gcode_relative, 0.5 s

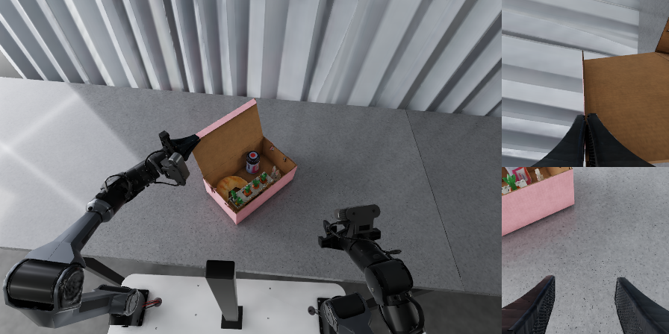R 182 -261 174, 74 15 -65, 19 -98 -1, 46. L 381 124 242, 74 -68 1, -13 -16 -98, 3. Camera -100 -31 834, 56 -1 -83, 3 -100 3

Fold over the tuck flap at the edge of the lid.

T1 G91 G1 X0.0 Y0.0 Z0.0 A0.0 B0.0 C0.0 S46.2
T2 G91 G1 X-1.2 Y-2.0 Z-0.1 A1.7 B-1.6 C-0.8 S0.0
